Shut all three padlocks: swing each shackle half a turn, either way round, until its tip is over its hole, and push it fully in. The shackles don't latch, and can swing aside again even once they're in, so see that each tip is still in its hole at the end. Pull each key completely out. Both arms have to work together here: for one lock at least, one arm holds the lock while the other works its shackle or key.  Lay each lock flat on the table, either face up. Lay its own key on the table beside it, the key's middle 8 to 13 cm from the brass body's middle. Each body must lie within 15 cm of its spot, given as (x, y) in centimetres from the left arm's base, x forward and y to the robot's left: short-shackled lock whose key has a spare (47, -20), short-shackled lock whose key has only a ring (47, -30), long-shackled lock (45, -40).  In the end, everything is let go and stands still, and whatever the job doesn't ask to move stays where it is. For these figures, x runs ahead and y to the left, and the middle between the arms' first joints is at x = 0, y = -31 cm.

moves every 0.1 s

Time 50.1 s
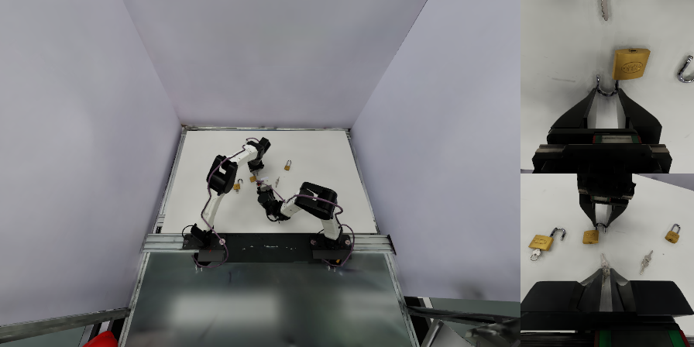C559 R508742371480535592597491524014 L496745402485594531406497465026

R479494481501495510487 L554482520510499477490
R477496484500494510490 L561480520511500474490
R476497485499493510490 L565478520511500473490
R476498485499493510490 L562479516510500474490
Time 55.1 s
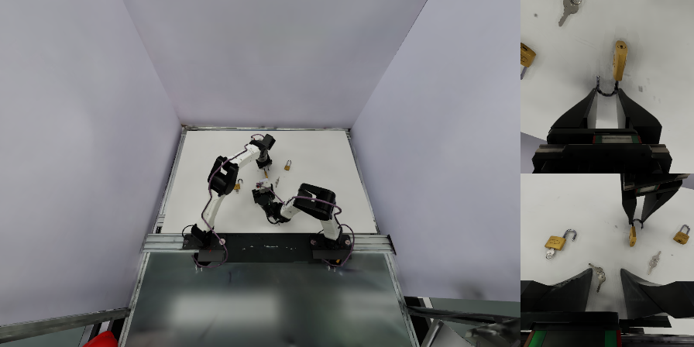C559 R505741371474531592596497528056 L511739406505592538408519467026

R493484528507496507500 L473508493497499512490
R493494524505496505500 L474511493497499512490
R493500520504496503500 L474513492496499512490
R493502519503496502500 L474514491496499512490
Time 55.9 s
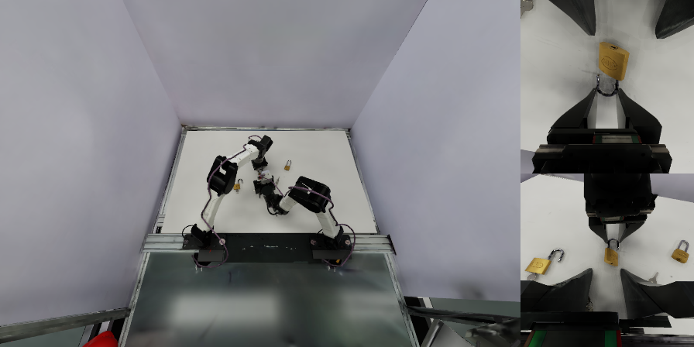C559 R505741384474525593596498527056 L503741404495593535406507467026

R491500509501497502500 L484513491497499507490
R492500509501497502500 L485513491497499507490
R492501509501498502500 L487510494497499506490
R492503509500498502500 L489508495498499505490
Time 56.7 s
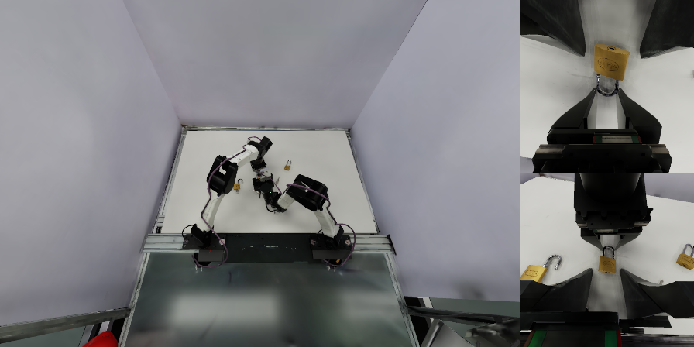C559 R504742388474525593596499527056 L500743403490594534406503466026

R496501501500497501500 L494506496498500503490
R496500501500497501500 L497505497
R496500501 L499504498
R496499500 L500503499
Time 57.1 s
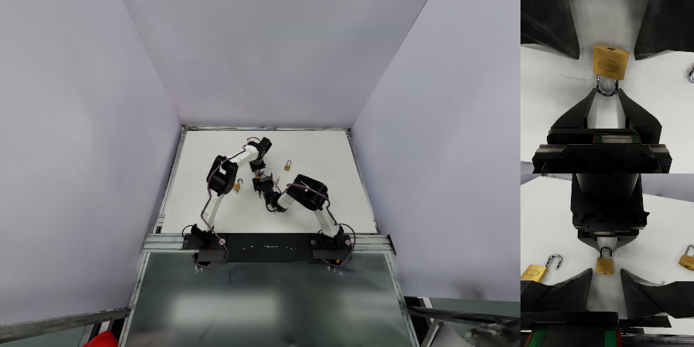C559 R503743388472525593596500529056 L499744402488594533406500466026

R497499500 L501503500
L501503500
L501502500
L501503500
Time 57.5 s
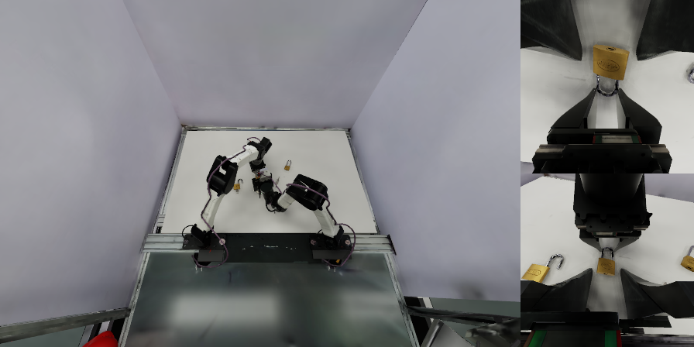C559 R503743388471525593595500530056 L499744402488594533406500466026

L501502500
L501502500
L501502500
L501502500
L501502500
L501502500
L501502500
L501502500
L501502500
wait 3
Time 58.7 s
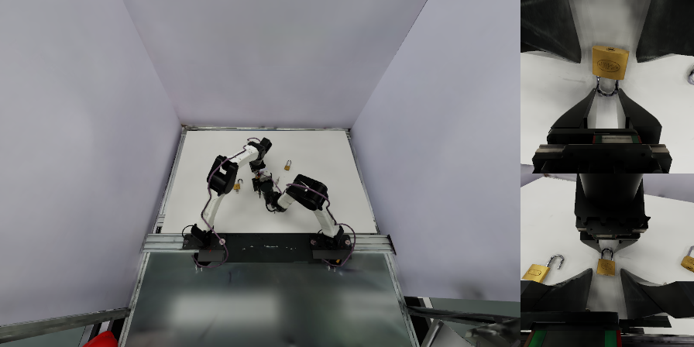C559 R503742388471525593595500530056 L499744402488594532406500466026

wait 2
L501499501501500499514
L501499501501500499513
L501499501500500499512
hold
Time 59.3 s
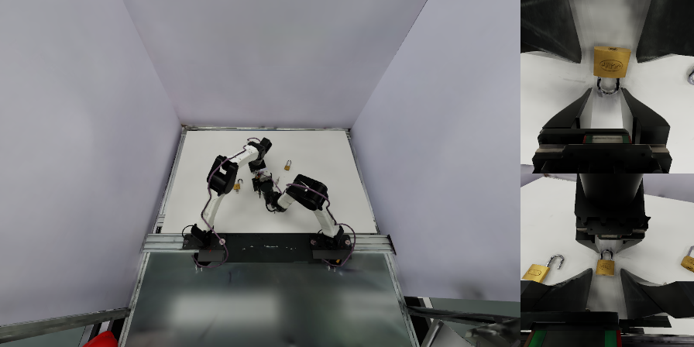C559 R503742388471525593595500530056 L499744402488594532406500466038

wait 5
L501500501
L501502501
L501502501
L501502501
hold
hold
hold
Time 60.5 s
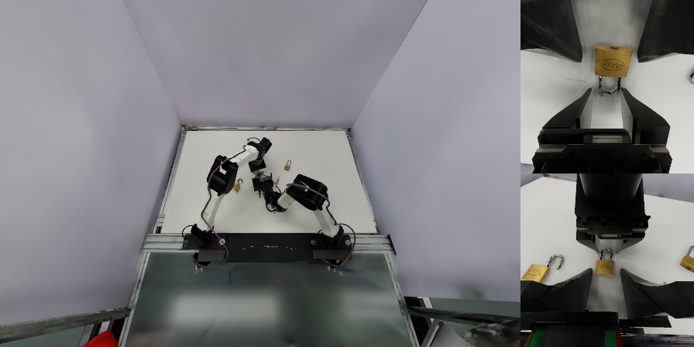C559 R503742388471525593596500529056 L499744402489594532406501466038

hold
L500502499
L500502499
L499502499
L499502499
L499502499
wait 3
R499500500500500500460 L498500497500500501461
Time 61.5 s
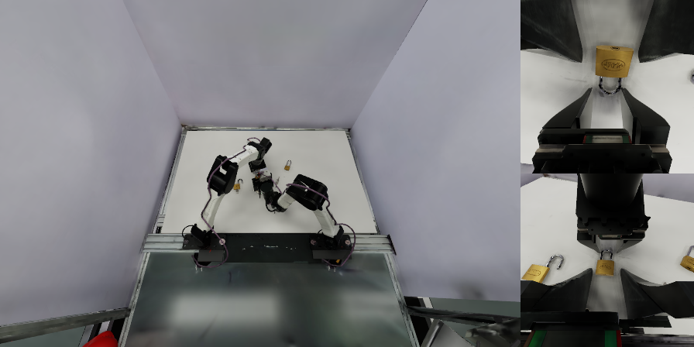C559 R503742388471525593596500529051 L499745402489594533406501466032

R498500499500500500460 L497500495500500501461
R498500499500500500460 L497500495500500501475
R499500500500501500464 L496500494500500501475
R500501503500501500464 L497501492498500501476
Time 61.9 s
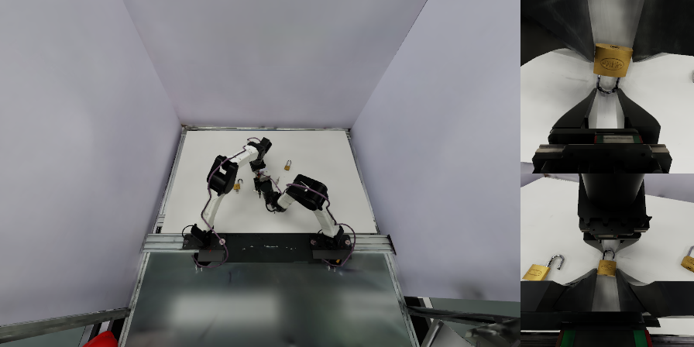C559 R503742388471524593596500530037 L500745403490594533406502466025

R500502505500501500464 L497501489496500500490
R499502507 L499502485494500500490
R497503506 L499503482492500499490
R497503506 L500503480491500499490
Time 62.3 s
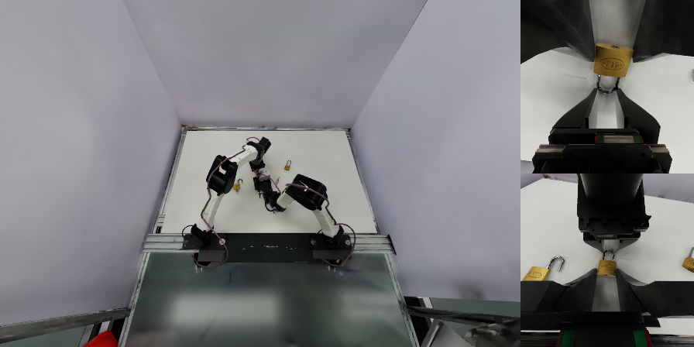C559 R502742389472524593596500529037 L499745403490594534406502465024

R498503506 L501503478490500499490
R498504507 L503504474489500498490
R498504508 L505505471487501498490
R499504507 L505505471487501498490
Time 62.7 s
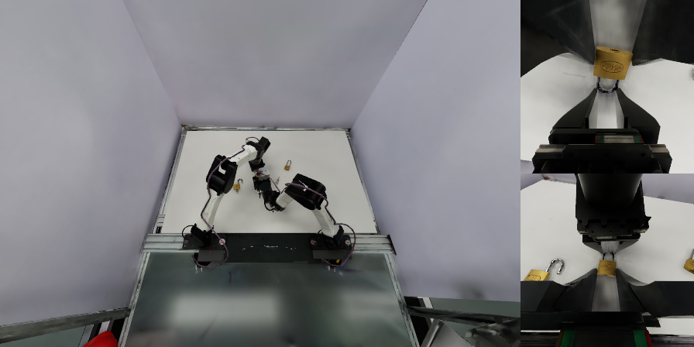C559 R501742390472523593596500529037 L499744404490594533406503465024

R499504505 L505504471488501498490
R500504503 L505504471488501498490
R500504503 L505505471488501498490
R500504503 L505505471488501498490
R500504503 L505504471488501498490
R500504503 L505504472488501499490
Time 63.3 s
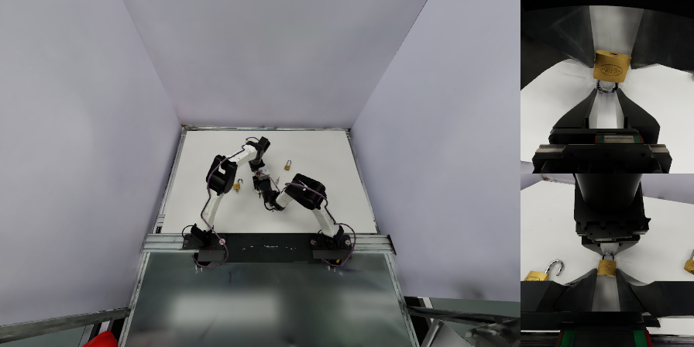C559 R501742391472523593596500528037 L499745403491594533406503465024

R500504502 L504504473489501499490
R500504502 L504504473489501499490
R502502499499499499514 L499502487495501501534
R503500495499499499514 L495499502501501504534
R509489478498500498513 L494481503501501504532
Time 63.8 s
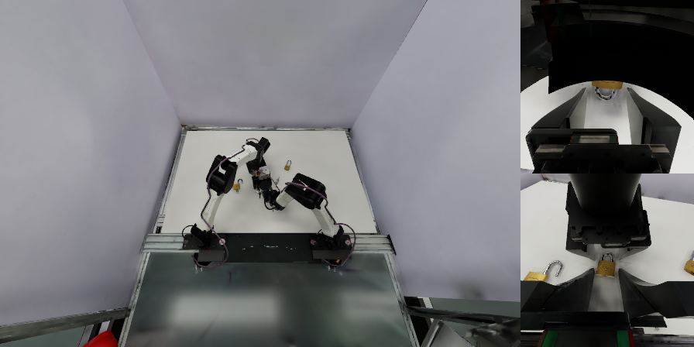C559 R502742392472524593596501528049 L499745400491596528406502465055

R514478459497499497500 L493462512505500504500
R507474457493498494500 L483454509507508503500
R493472462491496493500 L473454504509515501500
R479475477492496496500 L464466496509517502500
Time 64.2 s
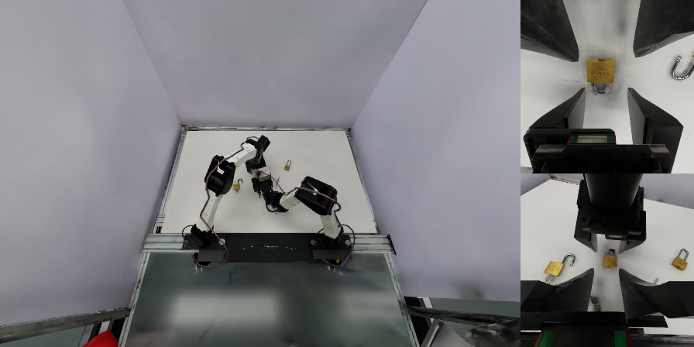C559 R501734383470528591595499532050 L496739397491596526404499473057

R475482484493496497500 L464469498511516500500
R473484486495496499500 L472472509514513498500
R480486486497496500500 L482479514513510498500
R488490487498497500500 L485487512511507499500
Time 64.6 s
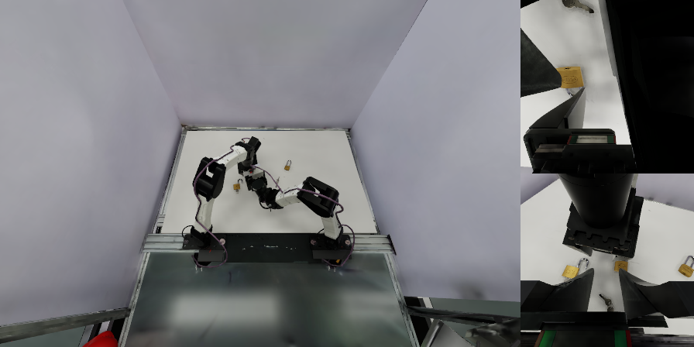C559 R493729382468531589594499534050 L487736392495596528401500484057

R496494488 L486491510510505499500
R497495489 L483493506509503500500
R496493490 L484489509509502500500
R496491491 L487486513510501499500
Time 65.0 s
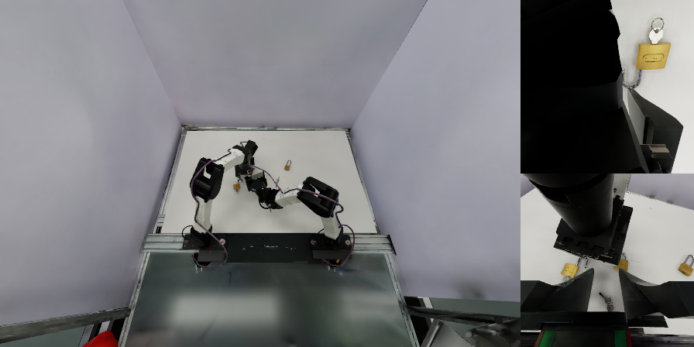C559 R494731382468533589594497535050 L483740389496596526401499488057

R496491491499499503500 L489485514511501499500
R496490492 L490486513510500500500
R498491494 L490486513510500500500
R500495497 L490486514510500500500
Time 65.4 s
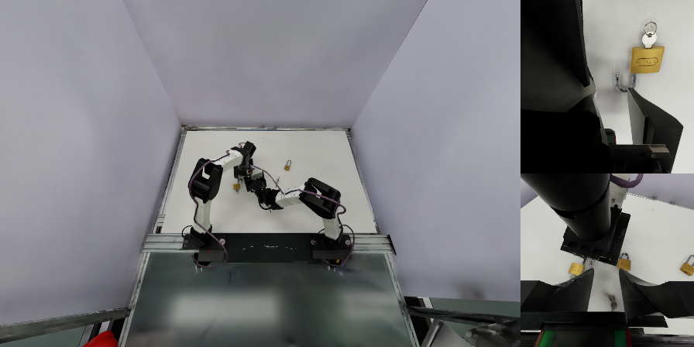C559 R492727380466532588593501536050 L482741387496596526401499489057

R502501499 L489487513510500500500
R502505500 L490485514510500500500
R502505500 L493484516510500500500
R502505500 L495483518510500500500
